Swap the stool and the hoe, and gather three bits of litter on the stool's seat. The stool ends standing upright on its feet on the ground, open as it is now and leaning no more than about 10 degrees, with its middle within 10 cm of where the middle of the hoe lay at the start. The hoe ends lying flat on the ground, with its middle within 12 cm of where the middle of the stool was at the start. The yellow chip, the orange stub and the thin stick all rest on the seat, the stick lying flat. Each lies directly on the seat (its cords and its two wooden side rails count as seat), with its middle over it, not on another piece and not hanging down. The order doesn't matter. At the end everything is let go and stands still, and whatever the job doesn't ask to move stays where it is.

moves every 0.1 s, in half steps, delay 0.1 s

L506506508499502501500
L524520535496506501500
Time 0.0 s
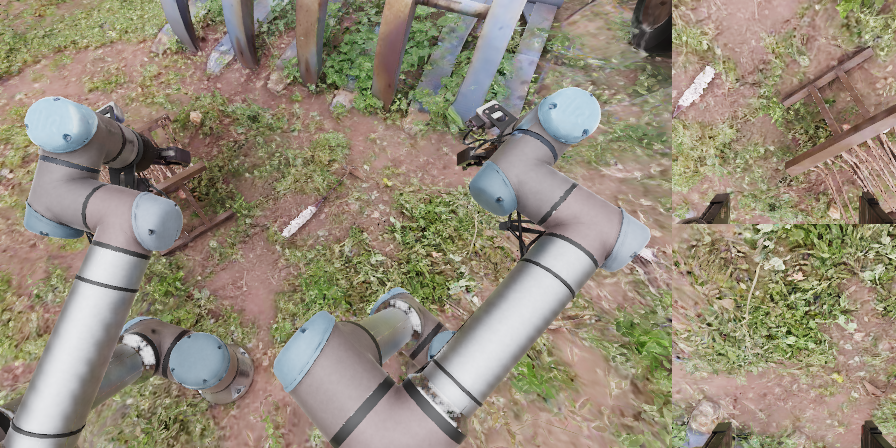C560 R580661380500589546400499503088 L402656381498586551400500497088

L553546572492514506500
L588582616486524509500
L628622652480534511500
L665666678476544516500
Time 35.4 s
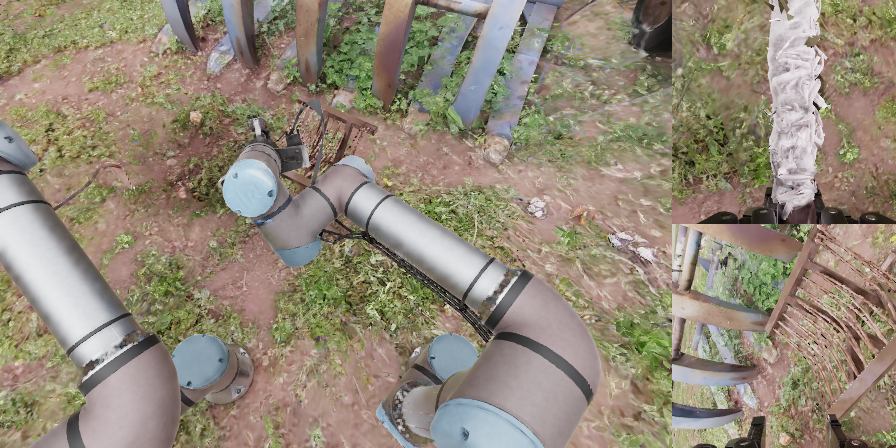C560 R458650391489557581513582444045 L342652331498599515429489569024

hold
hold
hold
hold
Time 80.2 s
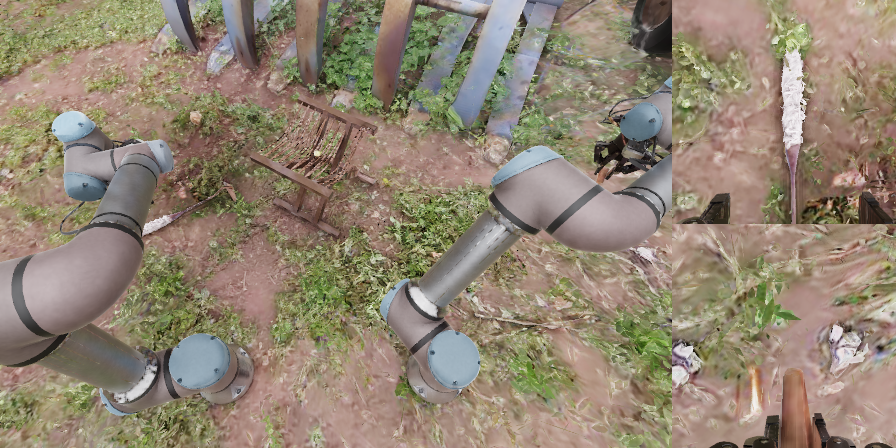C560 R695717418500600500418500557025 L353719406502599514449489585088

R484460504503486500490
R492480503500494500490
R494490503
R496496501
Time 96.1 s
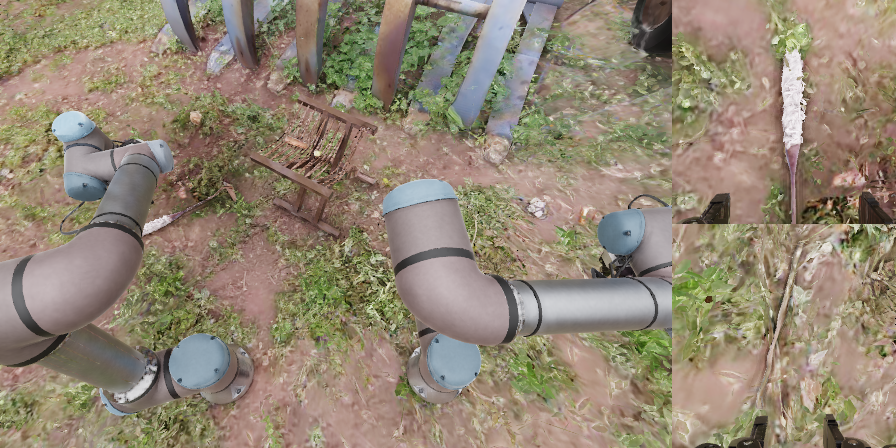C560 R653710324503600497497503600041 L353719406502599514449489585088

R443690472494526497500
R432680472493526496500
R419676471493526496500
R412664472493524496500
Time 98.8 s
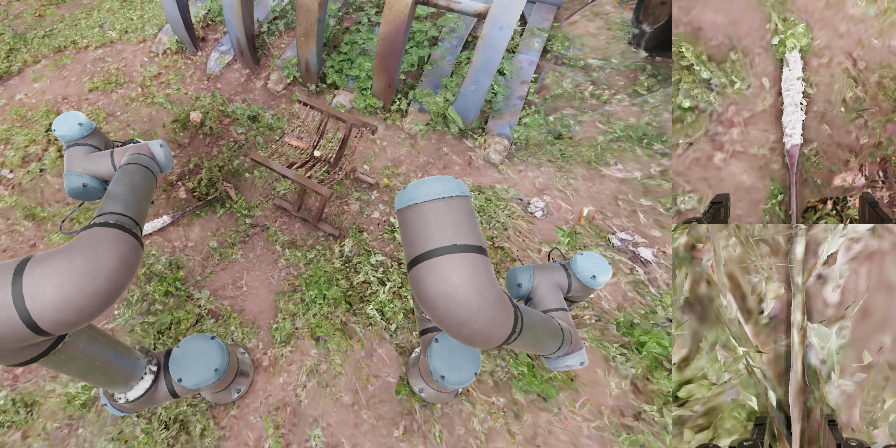C560 R634757317505599491519508598041 L353719406502599514449489585088

R496506501
R496506501
R496506501
R497506500
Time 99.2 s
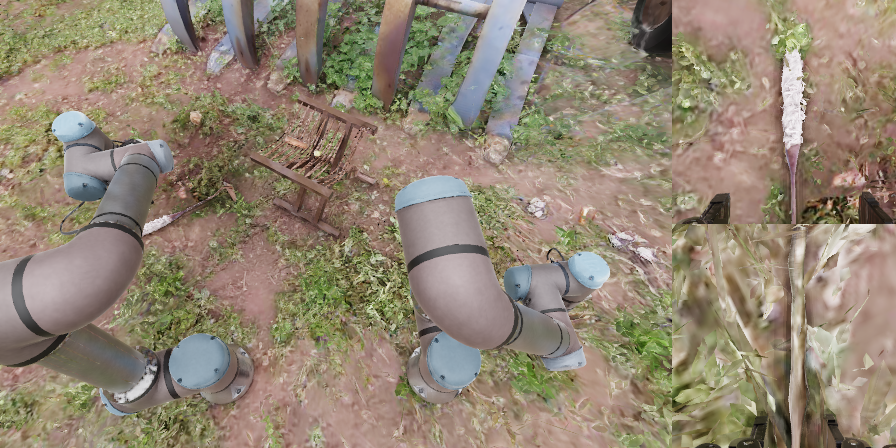C560 R633758317505599491519508598041 L353719406502599514449489585088

R499506501
R500508500
R500508500
R500508500
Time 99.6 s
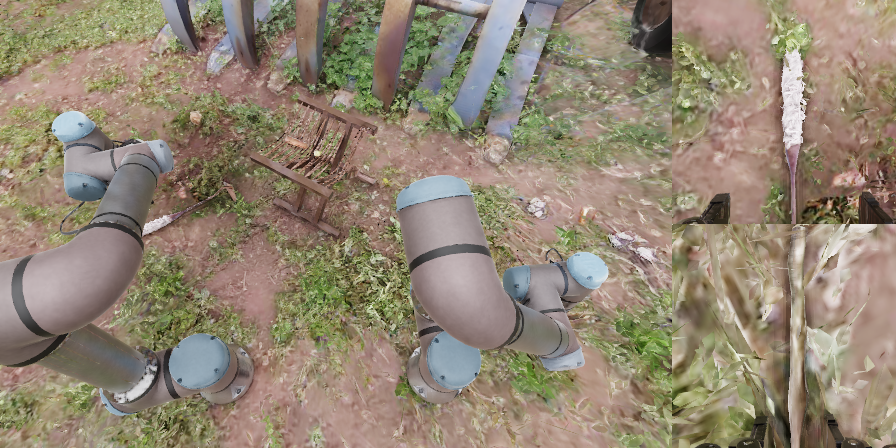C560 R633759318505599491519508598041 L353719406502599514449489585088

R500506500
R500506500
R500506500
R500506500
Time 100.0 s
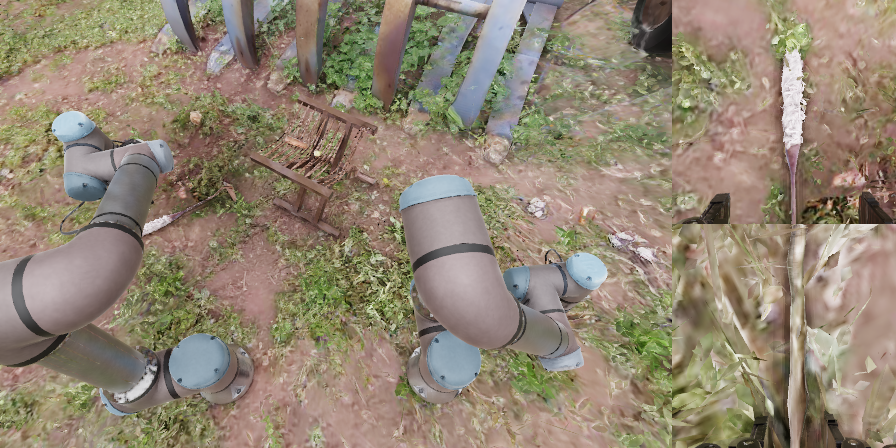C560 R633760318505599491519508598041 L353719406502599514449489585088

R500506500
R500506500
R500508500
R500508500
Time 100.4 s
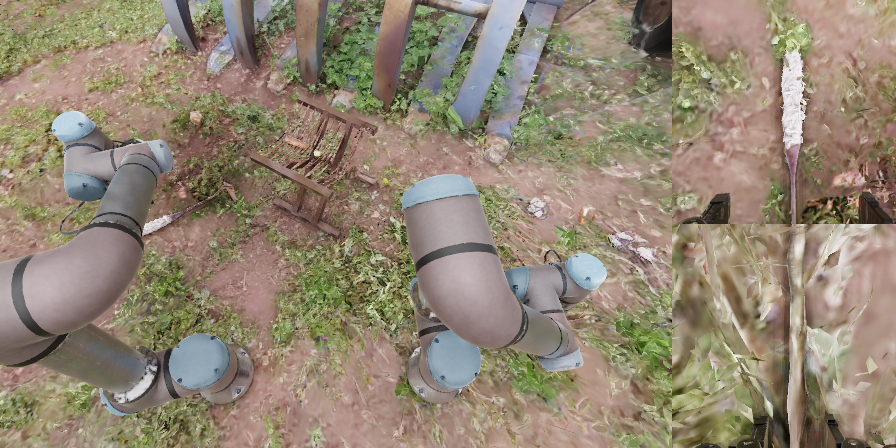C560 R633760318505599491519508598041 L353719406502599514449489585088

R500508500
R500506500
R500506500
R499506499
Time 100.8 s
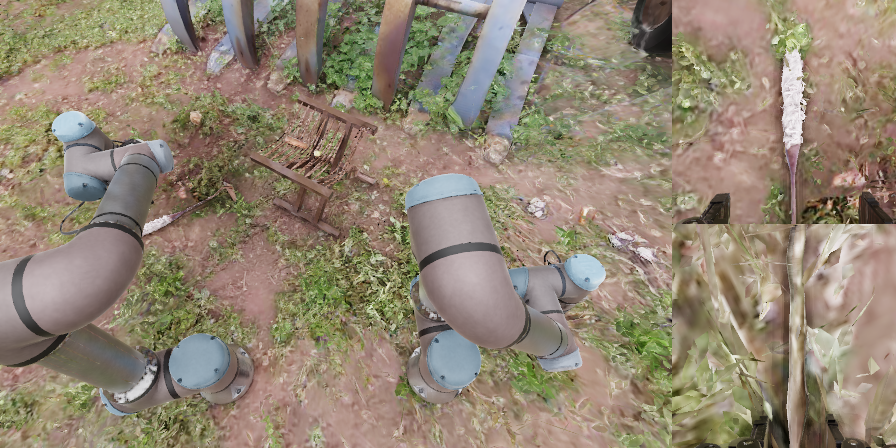C560 R633761318505599491519508598041 L353719406502599514449489585088

R499506499
R499506499
R500506500
R500508500
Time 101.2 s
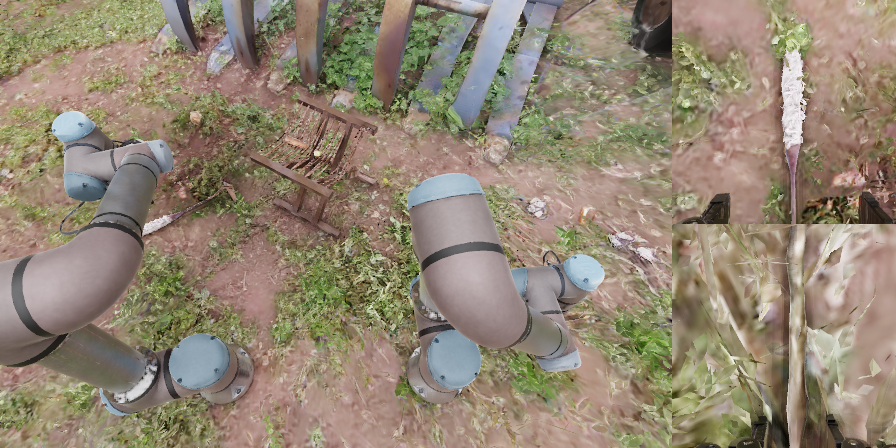C560 R633762318505599491519508598041 L353719406502599514449489585088

R500508500
R500508500
R500506500
R500506500
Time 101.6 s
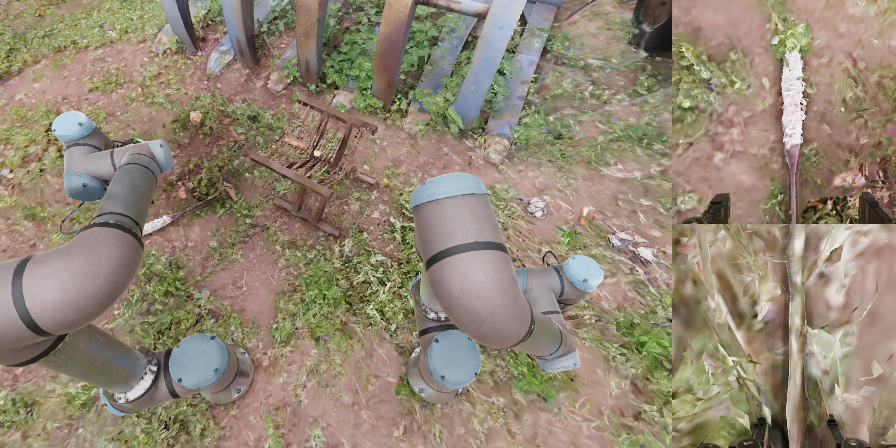C560 R633763318505599491519508598041 L353719406502599514449489585088

R500506500
R500506500
R500500500
hold
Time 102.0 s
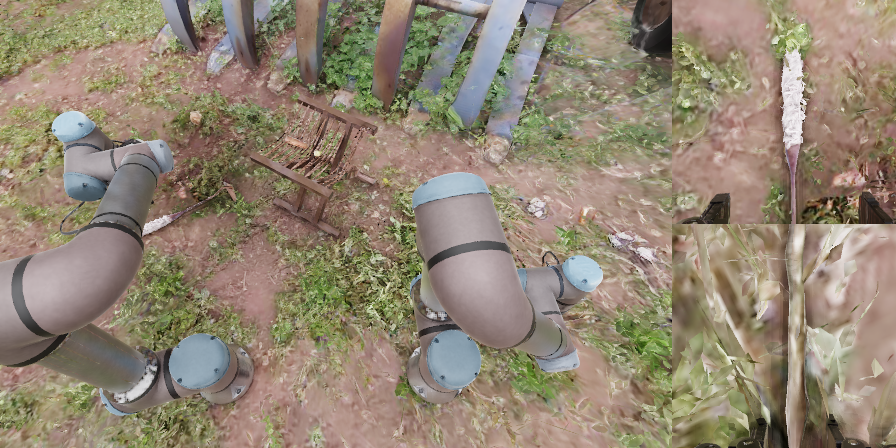C560 R633763318505599491519508598041 L353719406502599514449489585088

R500498500
R500496500
R500494500
R500492500
R501492501
R501492501
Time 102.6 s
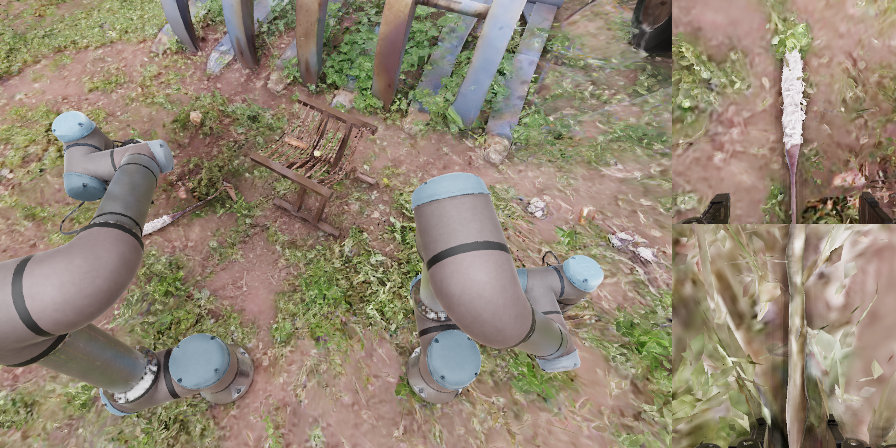C560 R633763318505599491519508598041 L353719406502599514449489585088

R503490500
R503492500500500500460
R503494500500500500460
R503494500500500500460
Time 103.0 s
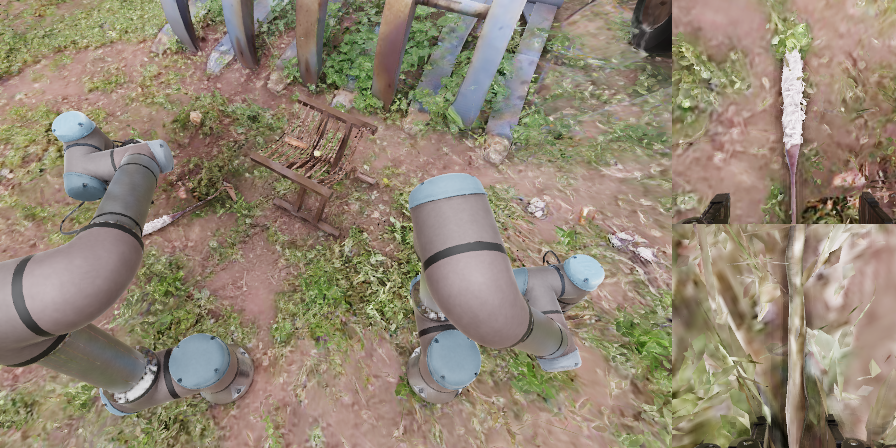C560 R633762318505599491519508598041 L353719406502599514449489585088

R501496499
R501496499500500497469
R501498499500500497483
R501498499501500499483
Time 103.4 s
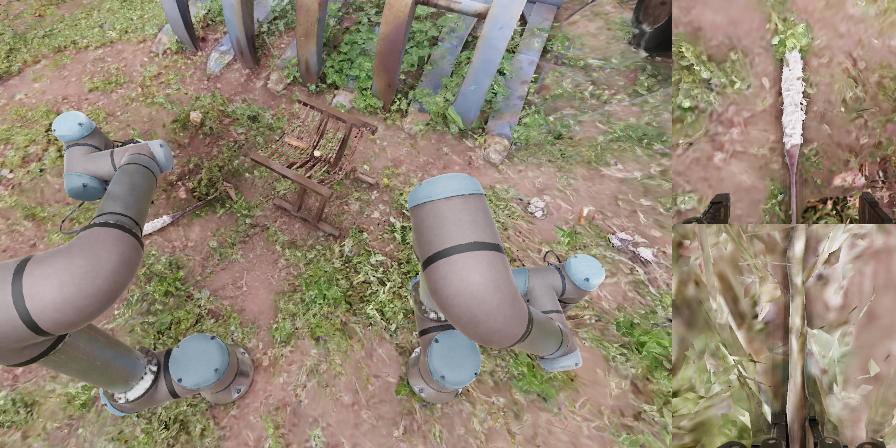C560 R633762318505599491519508598017 L353719406502599514449489585088

R500500500500500500483
hold
hold
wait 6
R500478500
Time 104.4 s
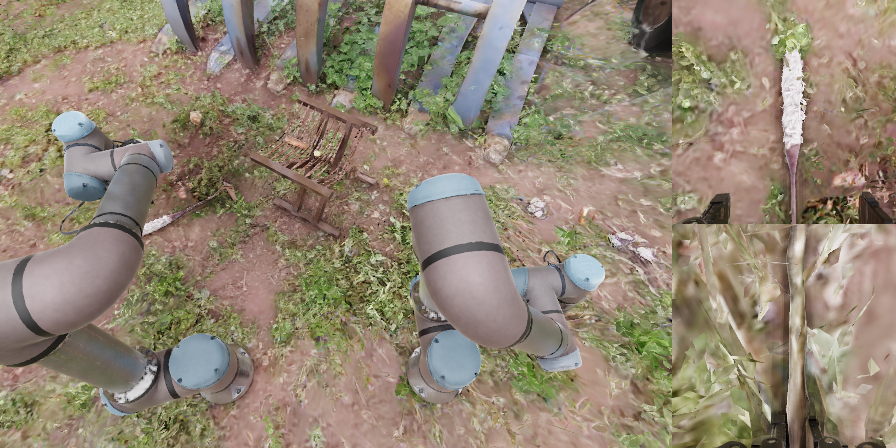C560 R633762318505599491519508598017 L353719406502599514449489585088

R499458499
R492422506500496500490
R483392511501492501490
R465374524503480503490
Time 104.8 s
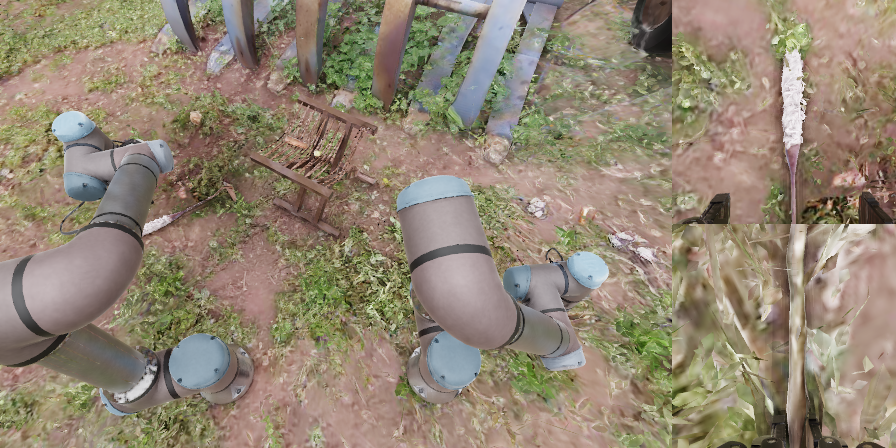C560 R633757318505599491519508598017 L353719406502599514449489585088

R448364538506470503490
R432362551507460504490
R422362558509456506490
R415364563509452506490
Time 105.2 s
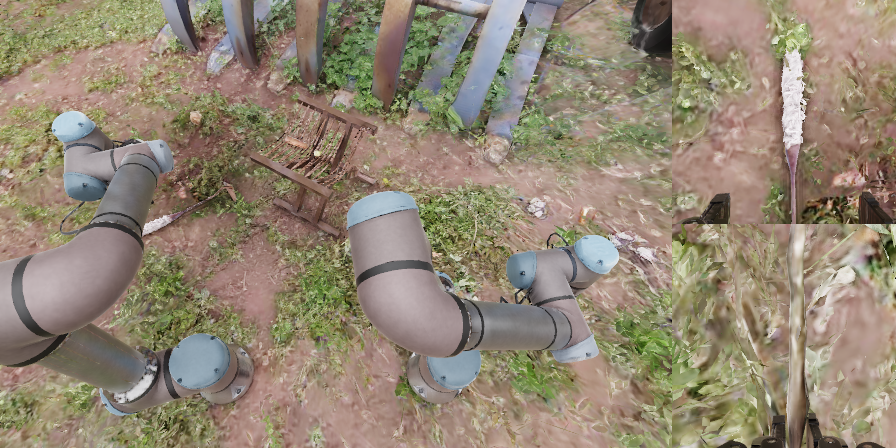C560 R628742322504600493508507599017 L353719406502599514449489585088

R413364565509450506490
R413364565509450506490
R411366567509450506490
R418378560509454506490
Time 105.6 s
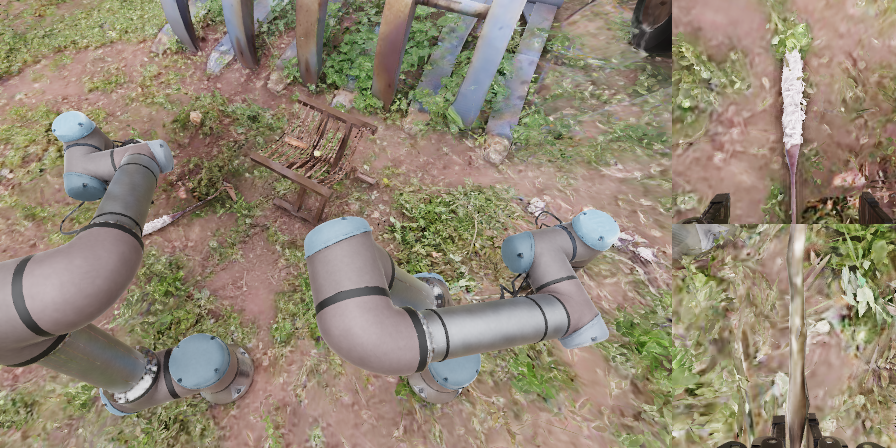C560 R618725330503600497487503599017 L353719406502599514449489585088

R425388555506458506490
R445420538504470504490
R465448524503480503490
R480470514501490501490
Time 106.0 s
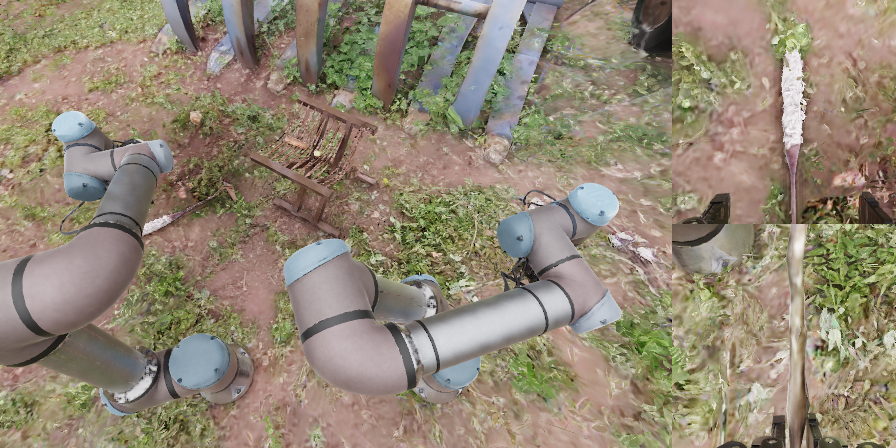C560 R609712336501600500470500596017 L353719406502599514449489585088

R490486507
R496492504
R497496503
hold
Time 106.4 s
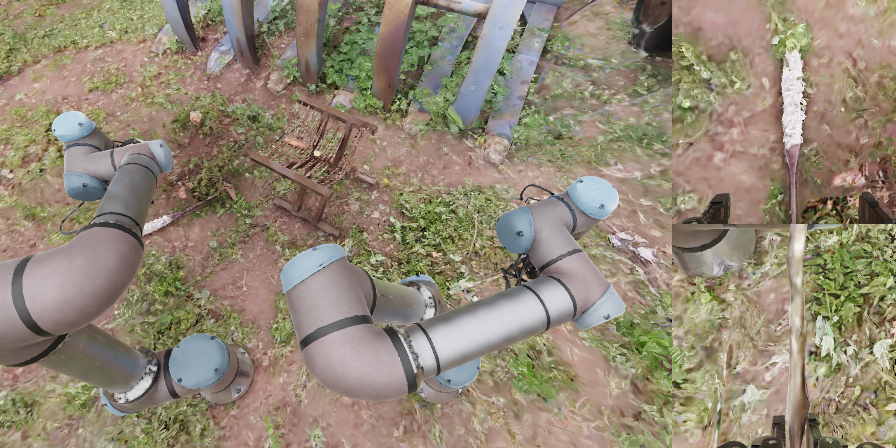C560 R607710337500600500467500595017 L353719406502599514449489585088

hold
R499498504
R500490514500496500490
R499478530499492499490
R497466551497488497490
R493452575496484496490
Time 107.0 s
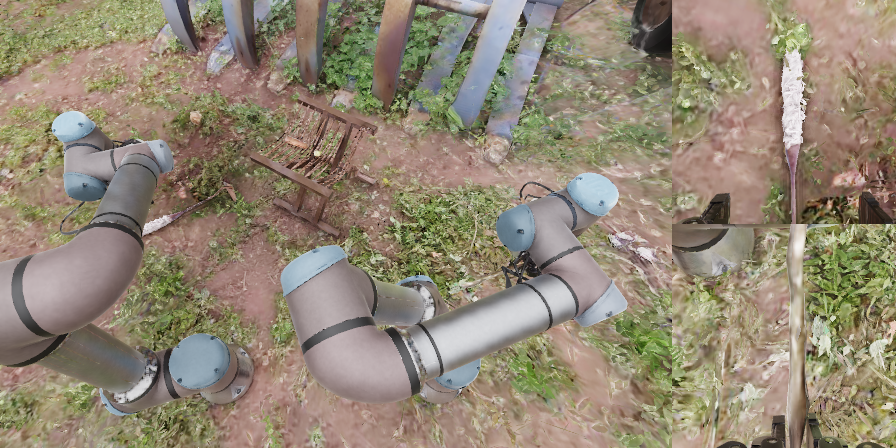C560 R607708339500600500466500594017 L353719406502599514449489585088

R488440600496480496490
R478430627494474494490
R462424654494470494490
R443422680494468492490
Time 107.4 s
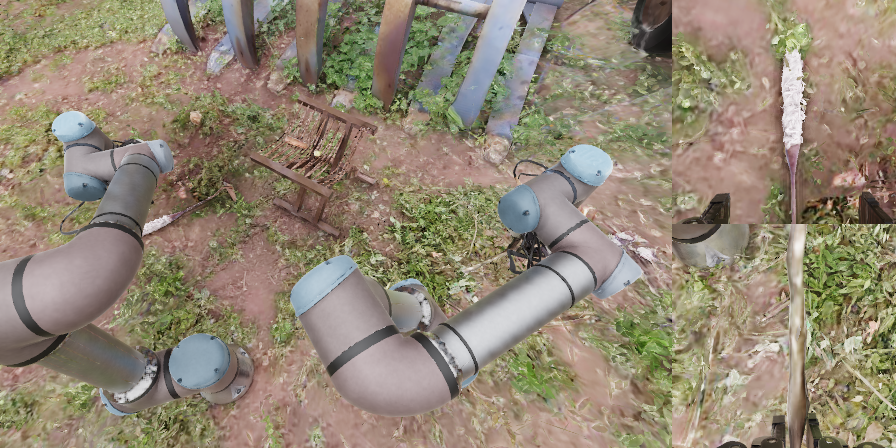C560 R606701350502600498459502591017 L353719406502599514449489585088

R417422703496464490490
R386424720497462489490
R403444671497472492490
R376450679499470490490
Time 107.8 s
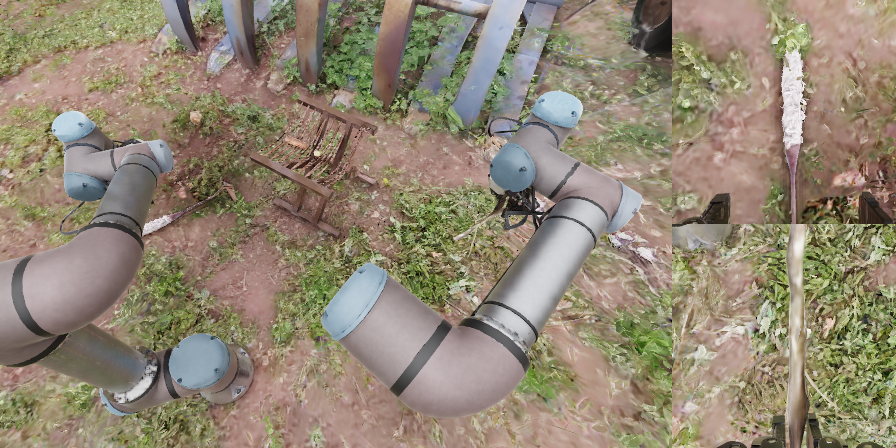C560 R598692373506600497446506584017 L353719406502599514449489585088

R344456683500470489490
R300458696501466487490
R331470656501472490490
R297474653503470492490
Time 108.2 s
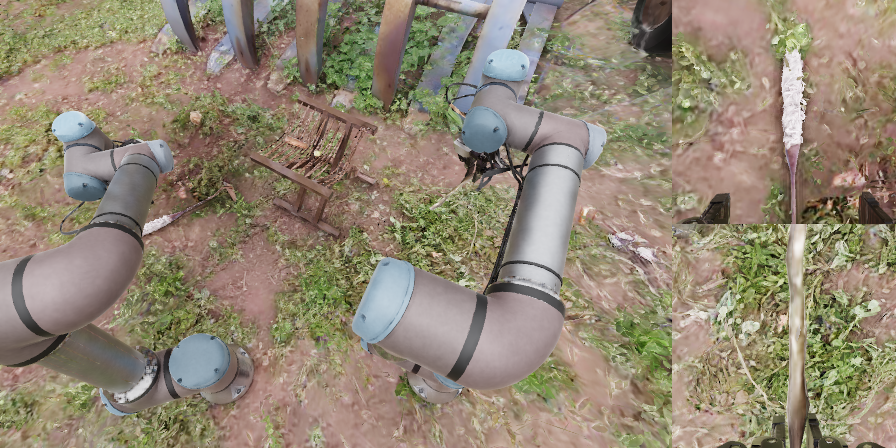C560 R581686395511599498436509576017 L353719406502599514449489585088

R269480645504470490490
R309488610504476493490
R277492605504474493490
R256496593504474493490
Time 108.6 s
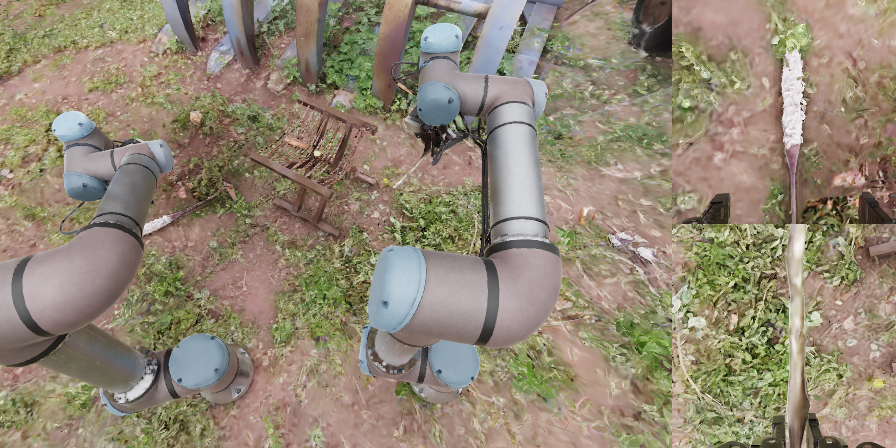C560 R556683412515599501428511568017 L353719406502599514449489585088

R302498569504478496490
R280502560506478494490
R272506545506478494490
R263510535507478496490
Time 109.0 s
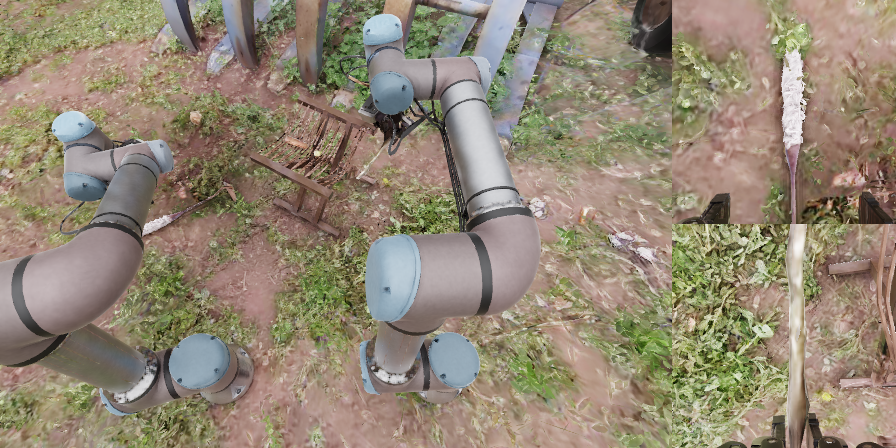C560 R530683422517598504422511561017 L353719406502599514449489585088

R271512521507480496490
R301512511506482497490
R350510503506486497490
R402506502503492497490
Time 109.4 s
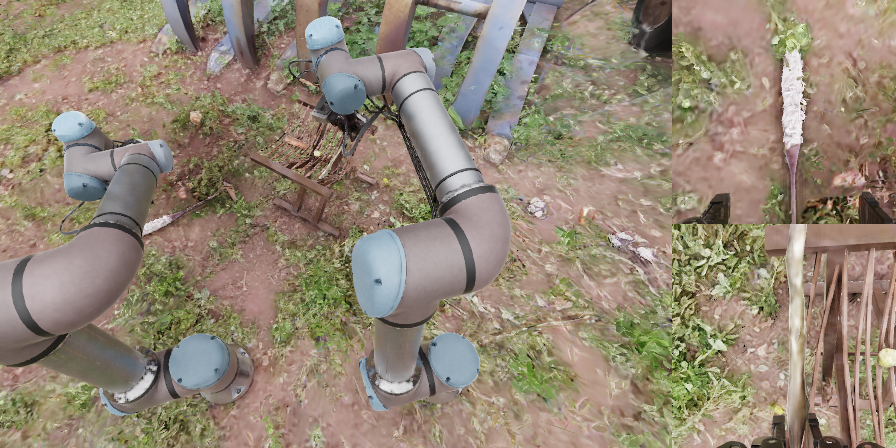C560 R503684425518598508417511554017 L353719406502599514449489585088

R443504500
R472504500
R489502500
R494502500
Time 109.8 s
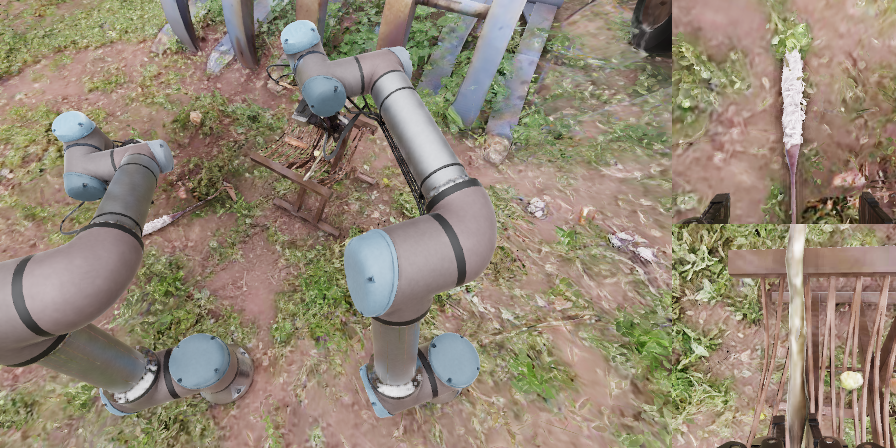C560 R494684425519598510416511552017 L353719406502599514449489585088

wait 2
R499526501
R500568503
R501592501
R501582499
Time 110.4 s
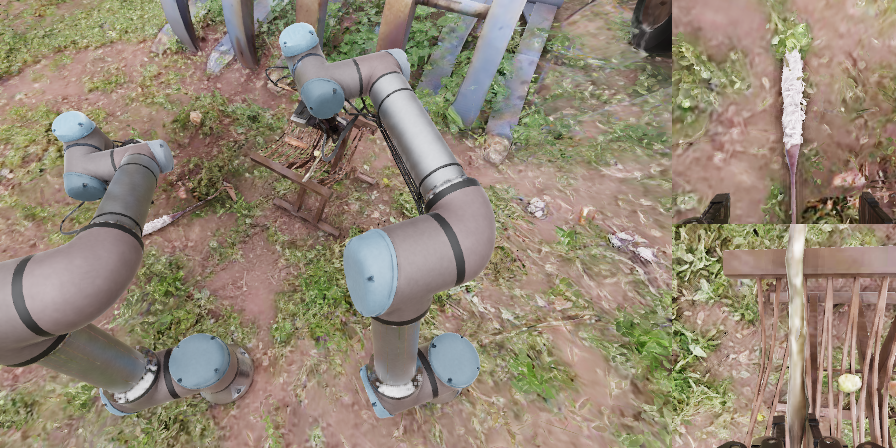C560 R494687426519598510416511552017 L353719406502599514449489585088

R501560499
R501536499
R501518499
R501510499
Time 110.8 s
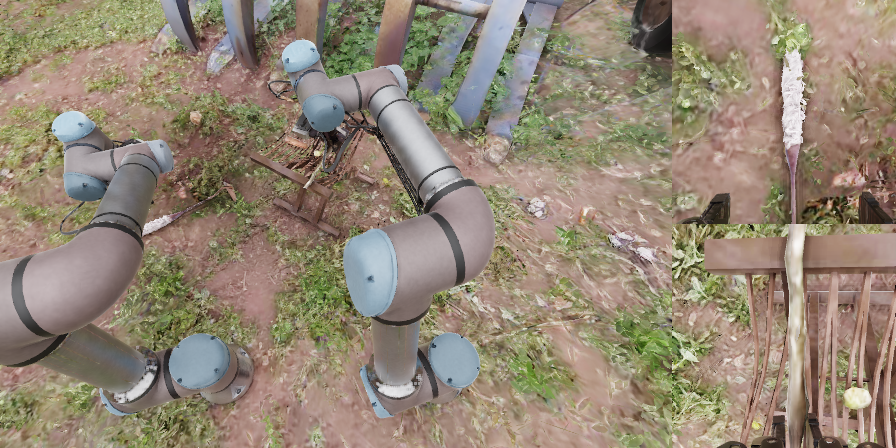C560 R494694426519598510416511552017 L353719406502599514449489585088

R501506499
R501504499
R501504499
hold
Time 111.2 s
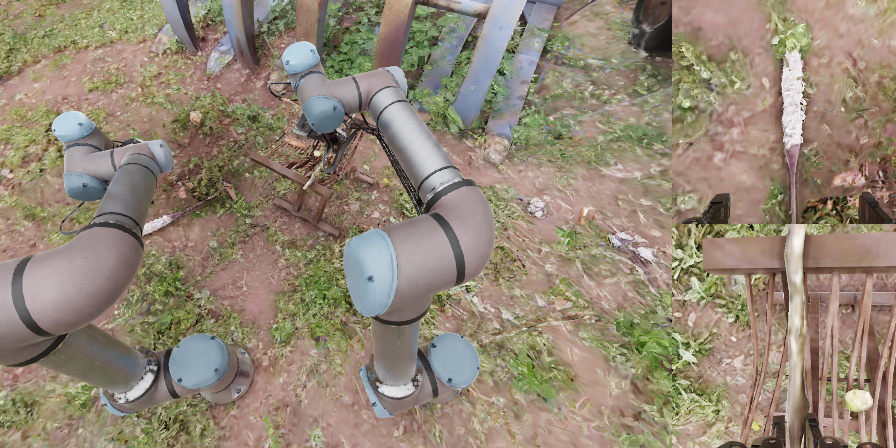C560 R494695425519598510416511552017 L353719406502599514449489585088

R500500500500500500516
R500498500500500500516
R501496501500500500516
R501496501500500500516
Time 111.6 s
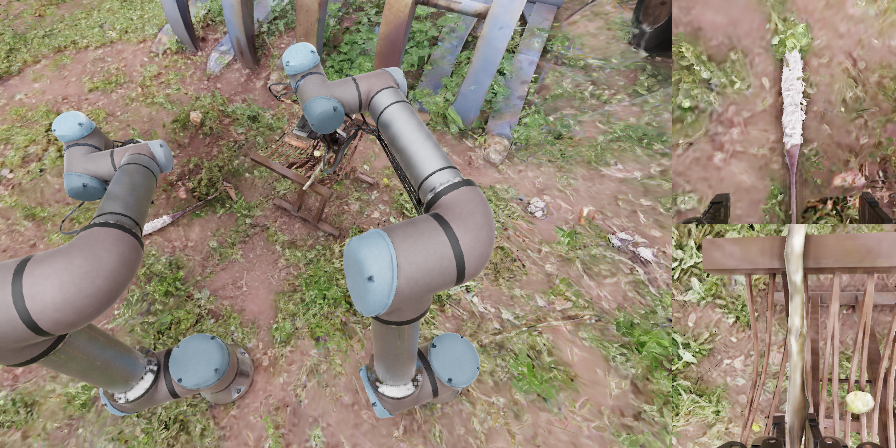C560 R494696425519598510416511552018 L353719406502599514449489585088

R501494501500500500514
R501494501
R500474503
R500454503
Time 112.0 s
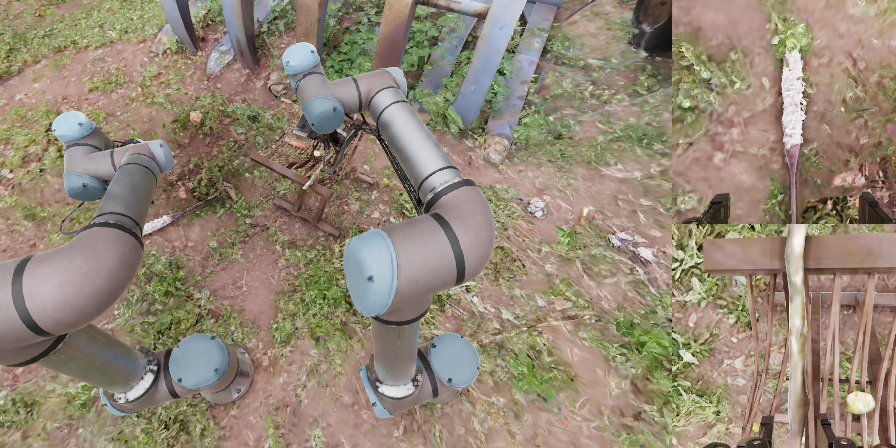C560 R494696425519598510416512552033 L353719406502599514449489585088

R506420511500500506512
R510392521499498510512
R517370531497498514529
R521354541497498517529
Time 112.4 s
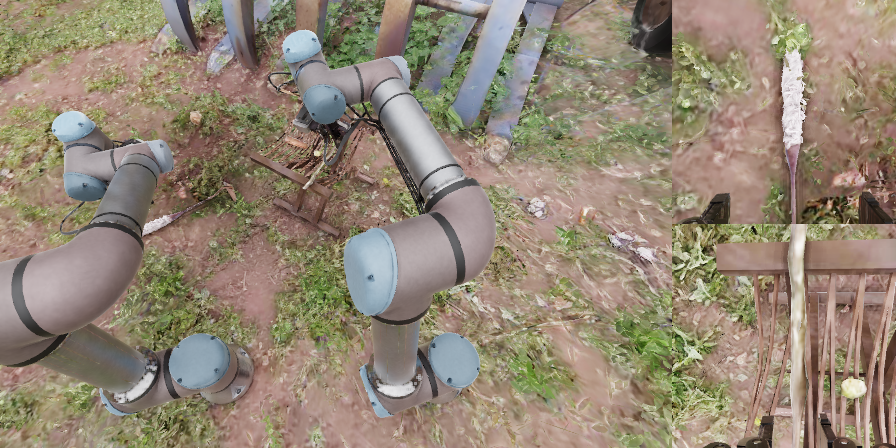C560 R494690426518598509415511552032 L353719406502599514449489585088

R526350545496498518537
R528344548494498520533
R526356545496498518534
R524370541496498518526
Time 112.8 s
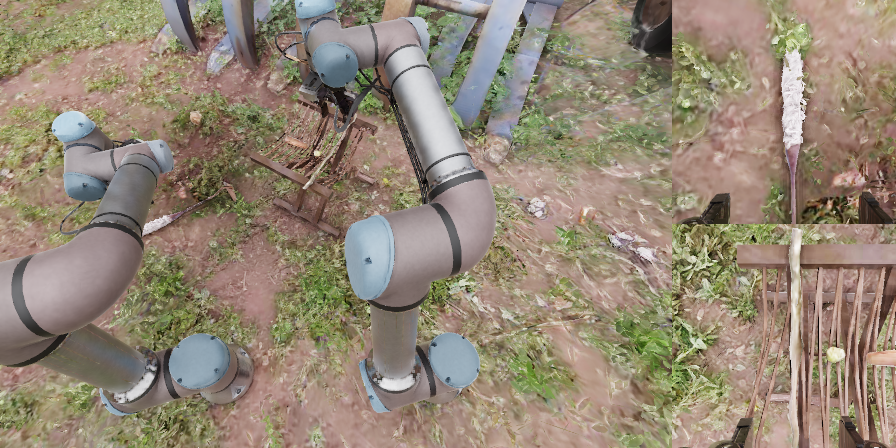C560 R497672431511599508414506551062 L353719406502599514449489585088

R517406528497500514517
R513440518497500508510
R507466510
R503482506
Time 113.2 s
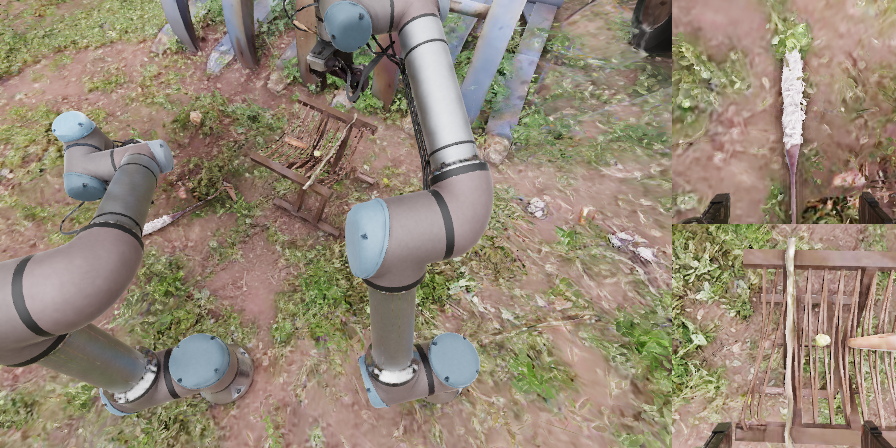C560 R499658435504600506414500551088 L353719406502599514449489585088

R501490504
R500494503
hold
hold
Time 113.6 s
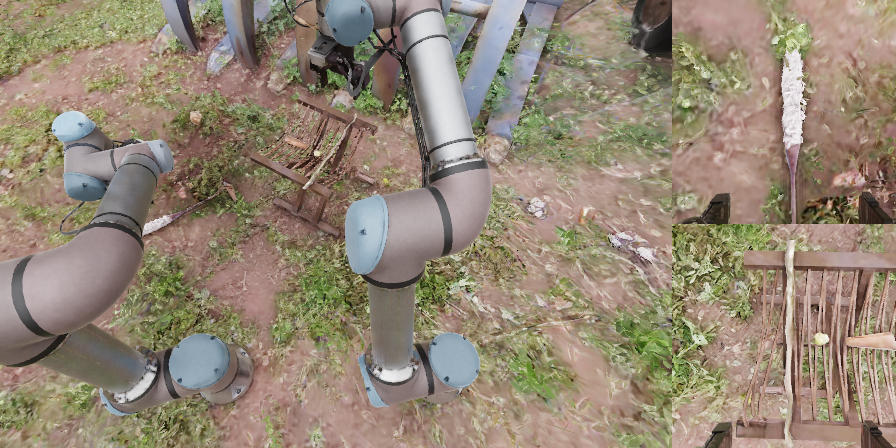C560 R500656436504600506414500551088 L353719406502599514449489585088

hold
hold
hold
hold
